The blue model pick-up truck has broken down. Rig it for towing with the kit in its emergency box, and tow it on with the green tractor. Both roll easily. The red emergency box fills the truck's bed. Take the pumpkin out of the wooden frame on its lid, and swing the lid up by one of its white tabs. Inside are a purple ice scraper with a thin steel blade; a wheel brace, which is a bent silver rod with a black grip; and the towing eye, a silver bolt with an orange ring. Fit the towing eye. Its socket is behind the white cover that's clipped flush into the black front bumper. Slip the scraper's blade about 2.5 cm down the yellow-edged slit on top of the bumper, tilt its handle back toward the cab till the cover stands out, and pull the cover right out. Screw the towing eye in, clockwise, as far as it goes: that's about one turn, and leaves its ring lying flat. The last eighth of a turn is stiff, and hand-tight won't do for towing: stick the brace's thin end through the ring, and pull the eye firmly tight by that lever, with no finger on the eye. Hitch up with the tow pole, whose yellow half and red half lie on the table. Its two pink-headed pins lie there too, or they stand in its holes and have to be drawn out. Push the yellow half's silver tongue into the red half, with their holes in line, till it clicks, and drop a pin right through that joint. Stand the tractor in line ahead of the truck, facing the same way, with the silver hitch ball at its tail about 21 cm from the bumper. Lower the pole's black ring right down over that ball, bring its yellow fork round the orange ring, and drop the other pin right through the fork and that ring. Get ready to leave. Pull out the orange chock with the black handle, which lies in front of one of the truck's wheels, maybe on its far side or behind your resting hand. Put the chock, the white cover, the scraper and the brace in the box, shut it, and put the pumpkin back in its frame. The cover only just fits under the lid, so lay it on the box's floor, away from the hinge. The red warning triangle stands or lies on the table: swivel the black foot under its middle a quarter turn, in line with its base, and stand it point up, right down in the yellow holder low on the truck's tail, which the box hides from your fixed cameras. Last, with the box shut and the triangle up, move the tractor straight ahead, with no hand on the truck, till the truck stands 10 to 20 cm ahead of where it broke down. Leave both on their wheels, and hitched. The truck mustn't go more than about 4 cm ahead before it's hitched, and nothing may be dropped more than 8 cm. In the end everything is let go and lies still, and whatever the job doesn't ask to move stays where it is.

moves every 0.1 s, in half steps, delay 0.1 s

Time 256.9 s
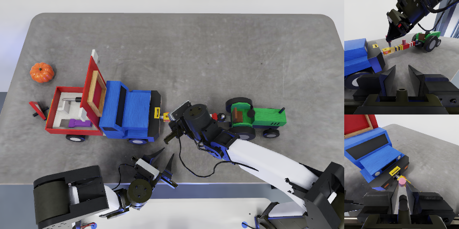C566 R499683330449563559576501565017 L499694304553526581583503445034

R495494504
R498496503
hold
hold
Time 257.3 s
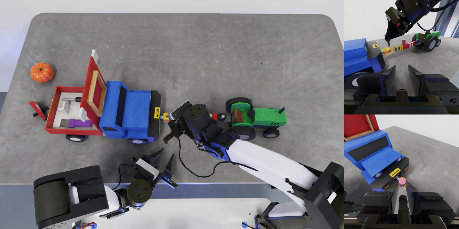C566 R499683330448562559576501565017 L499694304553526581583503445034

hold
R493502507
R490504512
R487502513500498500490
R492500509
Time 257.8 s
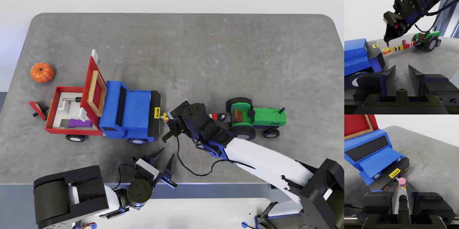C566 R497684331449562559576501565017 L499694304553526581583503445034

R492500509
R491500511498500499490
R488500511
R489504510
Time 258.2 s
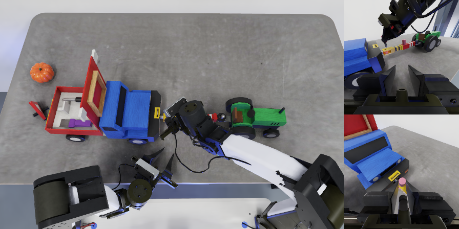C566 R496684333449562559576500565017 L499694304553526581583503445034

R494506506
hold
hold
hold
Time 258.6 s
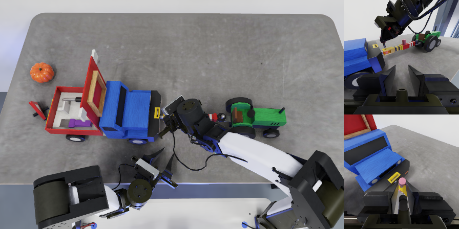C566 R495684334449563559576500565017 L499694304553526581583503445034

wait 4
R499502497
R499504497496500499490
R499504497
hold
R500508500
R500514500
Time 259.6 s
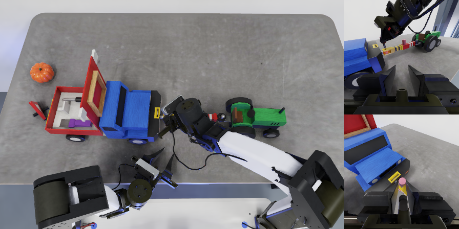C566 R495685334450564558576501565017 L499694304553526581583503445034

R500516500
R500516500
R500510500
R500512500
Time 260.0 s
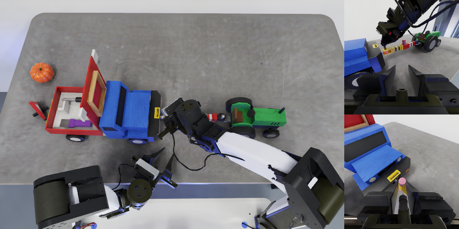C566 R495688334450564558576501565017 L499694304553526581583503445034

R500514500
R500516500
R500512500
R500506500
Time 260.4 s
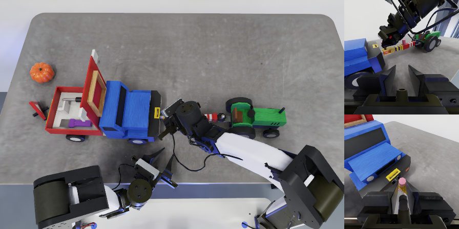C566 R495690334450564558576501565017 L499694304553526581583503445034

hold
hold
hold
hold
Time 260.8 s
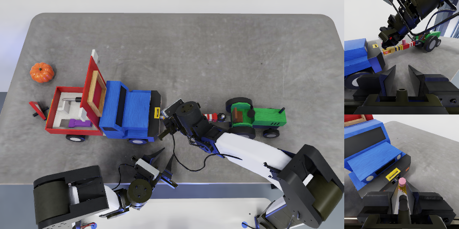C566 R495690334450564558576501565017 L499694304553526581583503445034

hold
R501502498500500500517
R500500500500500500517
R500500500500500500513
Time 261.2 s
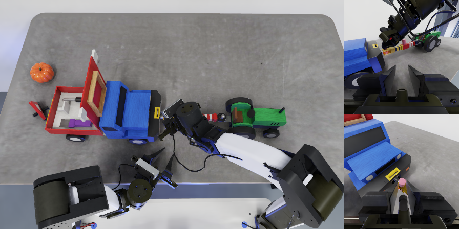C566 R495691334449564558576501565020 L499694304553526581583503445034

hold
hold
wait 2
R512486486
R522472474
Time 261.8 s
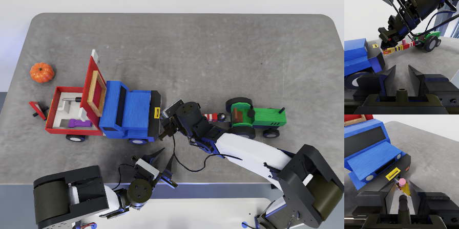C566 R495690334449564558576501565033 L499694304553526581583503445034

R529464466
R531468463
R548476479497490491505
R564482497495478482505
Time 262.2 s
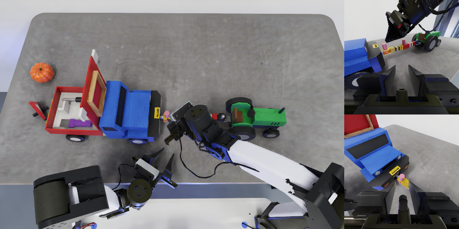C566 R500683329448563558575501566034 L499694304553526581583503445034

R553492503497480483500
R549490501495478482506
R558486502493474481506
R555484503494478484500
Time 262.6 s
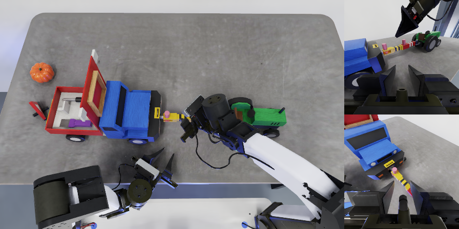C566 R512680330449570550568497574042 L499694304553526581583503445034

R556490498491476485506
R563490498489474483506
R563492498491476485500
R562496493491474485507
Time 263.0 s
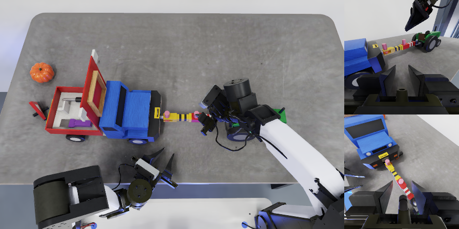C566 R524677332450577540558495581048 L499694304553526581583503445034

R567496493491472485506
R564496494492474487500
R563500491492472487507
R566500491493470486506
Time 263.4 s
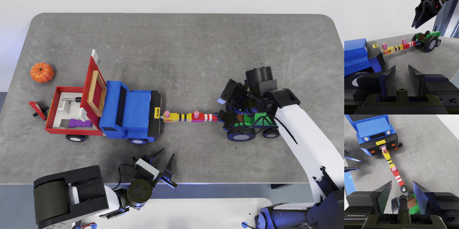C566 R537676333453583530546494589055 L499694304553526581583503445034

R561500490492472487500
R564502487492472487506
R566506486493470486506
R559504486493472488500
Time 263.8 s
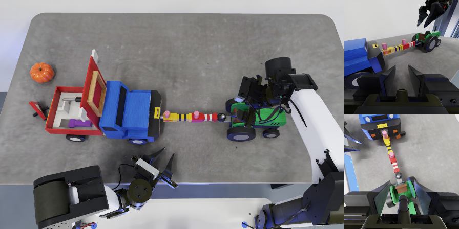C566 R551676334457588520532494595063 L499694304553526581583503445034

R559506486493474486505
R561508487493476486505
R555508486492478487500
R535504487494484491500
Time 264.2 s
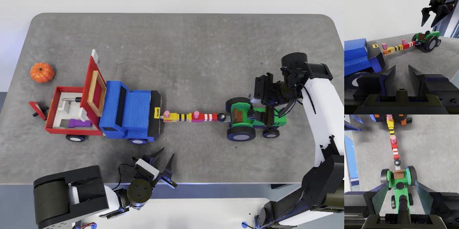C566 R563677333462592512518495598069 L499694304553526581583503445034

R525504488493486493505
R524504489493488493505
R527504489491488492500
R522502488492490495500
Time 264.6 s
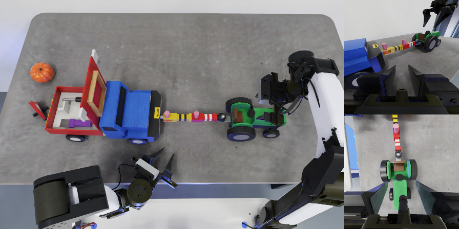C566 R569678333467594507510496599074 L499694304553526581583503445034

R517504489493492496500
R514504490493494496500
R514502490493494496500
R514502490492492497500
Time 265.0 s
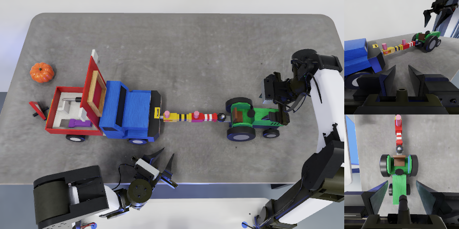C566 R573678333470595504506497600074 L499694304553526581583503445034

R512502489494494498500
R506500487494496498500
R500500488
R498500489
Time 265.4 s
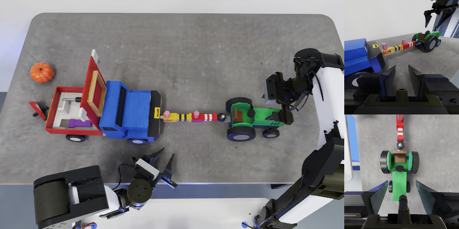C566 R575679333472596503504498600074 L499694304553526581583503445034

R497500491
R497500491
R497500491
R497500493
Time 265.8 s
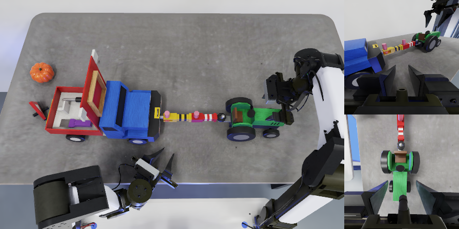C566 R575679333472596502504500600074 L499694304553526581583503445034

R498500496
hold
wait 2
R502522497
R503542495
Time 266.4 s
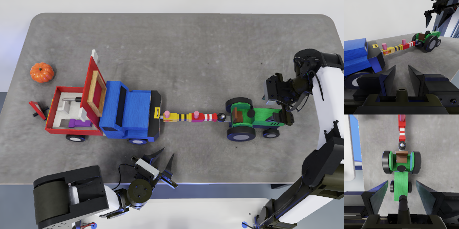C566 R575679332472596500504501600074 L499694304553526581583503445034

R501550498503500499500
R498546503
R494540506504502498493
R491538506504502498493
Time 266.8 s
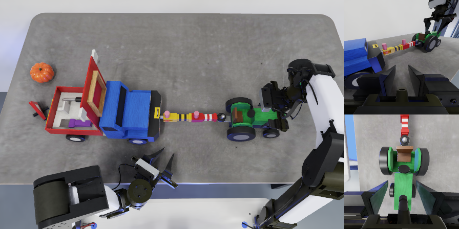C566 R575688330472596500503501600072 L499694304553526581583503445034

R494524506503502499495
R499508504
R501502503501502498470
R500502500500502500470
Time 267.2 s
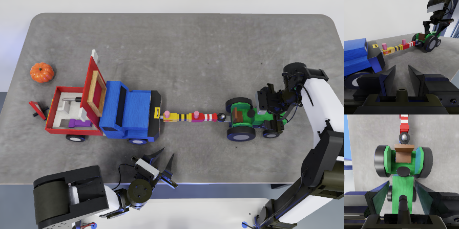C566 R574692331472596501503500600060 L499694304553526581583503445034

R500502500500502500483
R500502500500502500491
R500502500500502500491
R500502500500502500491
R494502498
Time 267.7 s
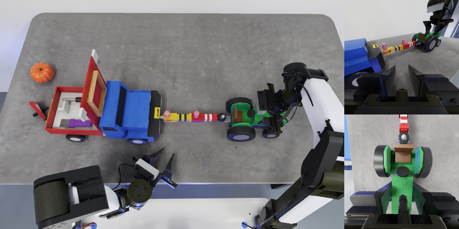C566 R574692331473596501503500600046 L499694304553526581583503445034

R488502500
R478502500
R474502500
R478502500
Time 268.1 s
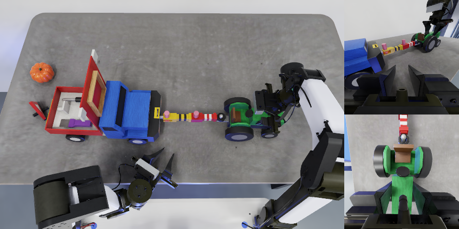C566 R572692331473596502504499600046 L499694304553526581583503445034

R480500501
R483502501
R483502501
R484502499
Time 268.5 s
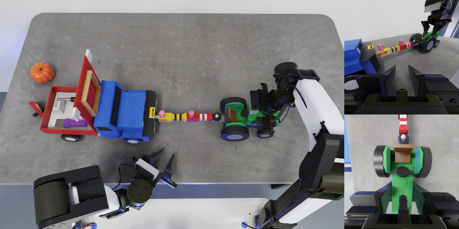C566 R568692332473596502504500600046 L499694304553526581583503445034

R484502499
R484502499
R491500499
R496502499
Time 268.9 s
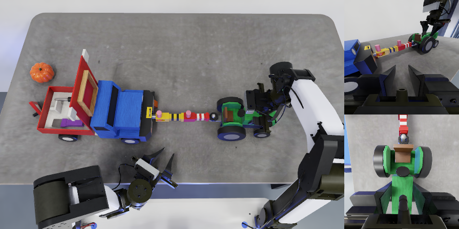C566 R566692332473596502504499600046 L499694304553526581583503445034

hold
hold
hold
hold
R498502499500498500527 L505482522489498502500
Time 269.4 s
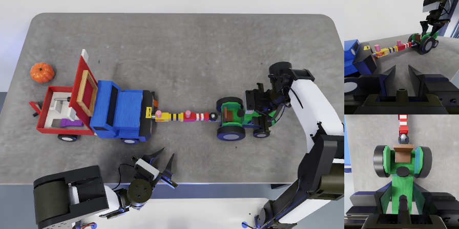C566 R566692332473596502504499600046 L499694304553526581583503445034

R498500499500498500527 L508462543477496506500
R499498502500498500518 L508466543472498510500
R501496503 L501486542467500517500
R501496503 L501486549465498517500
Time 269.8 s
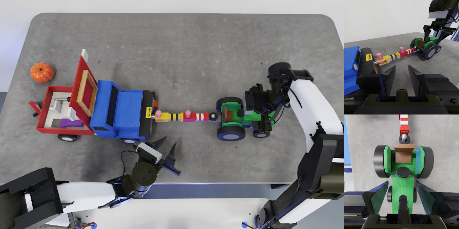C566 R565693331473596501504500600072 L501685312550536579585498447034

L501484542471498512500
L500490543471498512500
L500488555468496512500
L500486550472496510500
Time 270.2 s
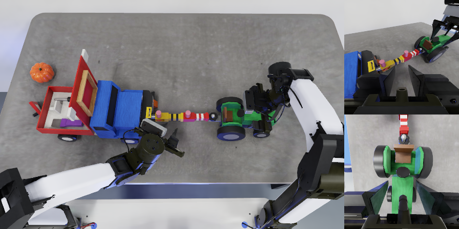C566 R565692332473596501504500600072 L501681323545553572586494450034

L498494551471498512500
L498496558468496512500
L496496557470496509500
L495502554470498509500
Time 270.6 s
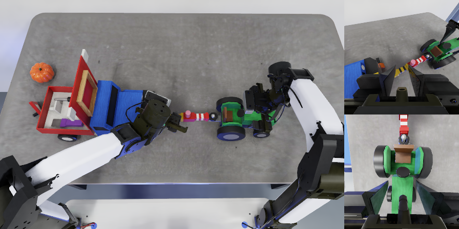C566 R565692332473596501504500600072 L501678335539568562588491454034

L494506561468498508500
L491506561471496507500
R506482499 L488512559471498507500
R511464498 L487518561468498508500
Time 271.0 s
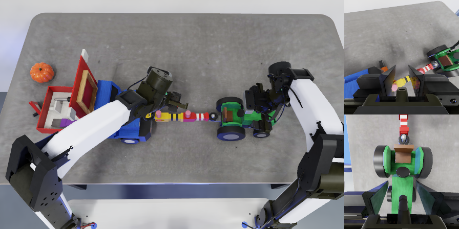C566 R565692332473596501503500600072 L500678348535579550590486459034

R512458496 L484518557470500506500
R511450495 L475528548466500504500
R511442495 L468536546463500505500
R509454494 L470534531469500504500
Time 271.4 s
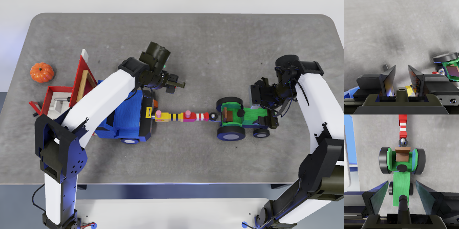C566 R567683332473596501503500600072 L497681361532588535591481464034

R504450493499500502508 L464540515469500504500
R501444496499500502508 L466538509470500502500
R499444494499500502505 L462540506470498502500
R497472493 L464536500475498502500
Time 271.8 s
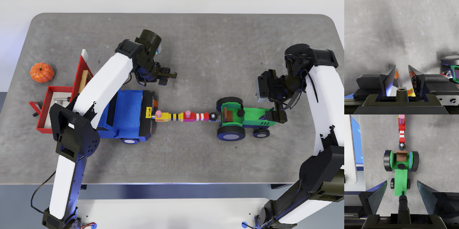C566 R569673332473596502503499600080 L490688366530594518592476470034

R497492493 L471528493480498501500
L479524491484500502500
L483520496487500501500
L486518496490500501500
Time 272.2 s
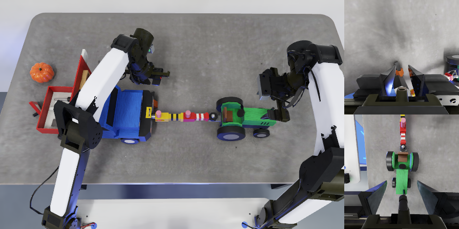C566 R569670331473596501503500600080 L485692366529595508593474475034

L486516496490500501500
L488514497492500502500
L487518494490500501500
L485516497490500501500
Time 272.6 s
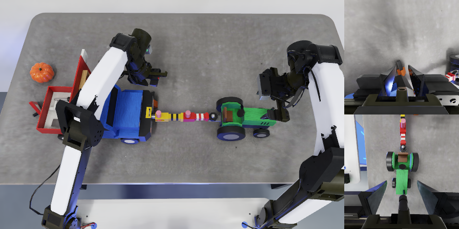C566 R568670331472596501503500600080 L483695366528596504593473477034

L488512500493500500500
L492508497
L498506496
L497506498
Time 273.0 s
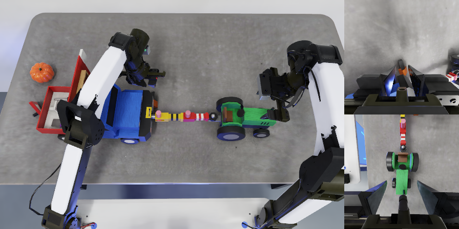C566 R568670331472596501503500600080 L481696366528596501594473478034

L498504499
hold
L498504499
L497506498
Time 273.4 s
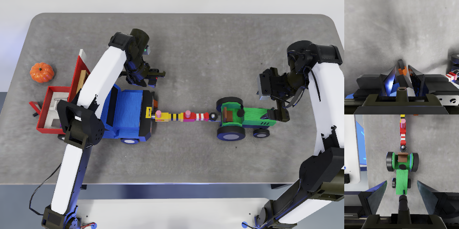C566 R568670331472596501503500600080 L481696365529596501594472478034

hold
hold
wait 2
L504522501499502502500
L509542501496504502500
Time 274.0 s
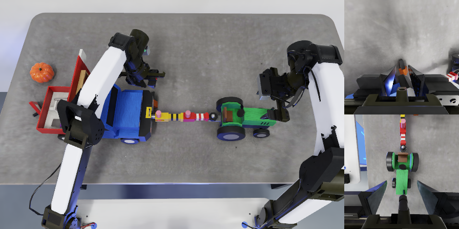C566 R568670331472596501503500600080 L481697365528596500594472478034

L513548499495504504500
L514540497495502504500
L514530500
L514530497498500503500
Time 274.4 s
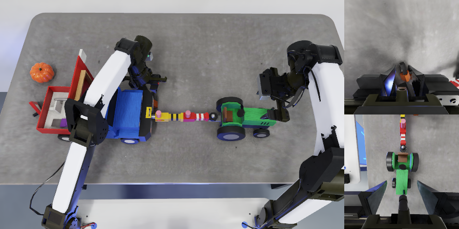C566 R568670331472596501503500600080 L482705365527596496594473477034

L510520499
L506508499
L503504499499500502466
L503504499499500502466
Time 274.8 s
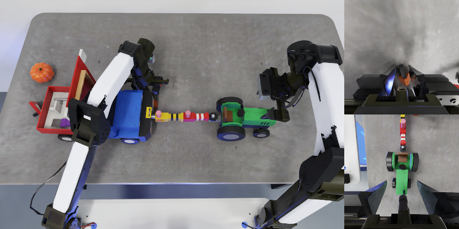C566 R568670331472596501503500600080 L484708365526596495594473478026

L502502497499500502482
L499506497501500503486
L499506497501500503486
L498506499501500503486
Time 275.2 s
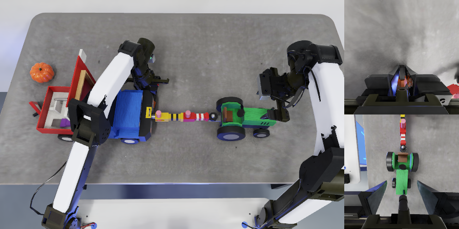C566 R568670331472596501503500600080 L484708365527596495594473478015

L513496516509500497490
L529486533518500490490
L542468542526500486490
L546450542530500484490
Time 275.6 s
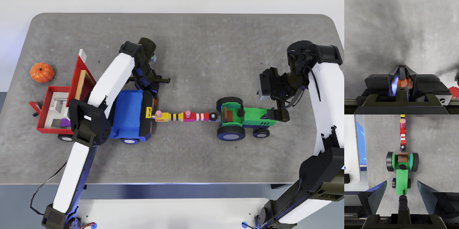C566 R568670331472596501503500600080 L485708367527596498593473477015

L542418527528500483490
L540392516525500483490
L524420511518500488490
L511460505507500493490
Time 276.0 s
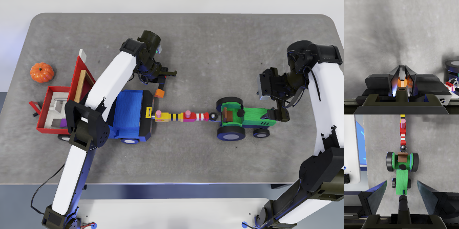C566 R568670331472596501503500600080 L493696372535593514591470472014

L503486502
L502488501
L503486502
L503486502
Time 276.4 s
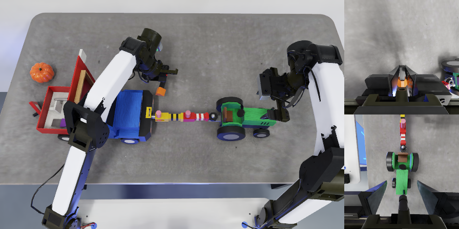C566 R568670331472596501503500600080 L494694372536592516591470471014

L503486502
L503488502
L501490503
L502494501
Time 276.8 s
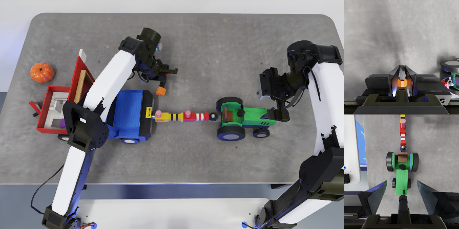C566 R568670331472596501503500600080 L494693372537592516590469471014

L502496501
hold
hold
hold
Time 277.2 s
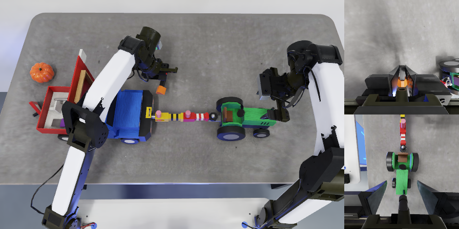C566 R568670331472596501503500600080 L494692372537591517590468471014

hold
L498462496503486495490
L496422492507470490490
L492390497512462486490
L488390500512458486490
L477402495508458488490
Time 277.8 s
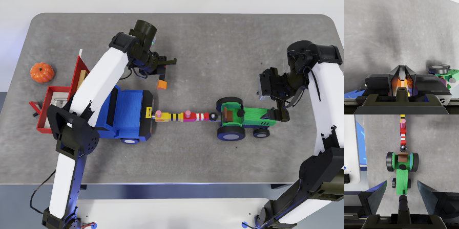C566 R568670331472596501503500600080 L493677371540588527592462485014

L467404495507458490490
L451402492506458487490
L435404486503458488490
L424404484502456487490
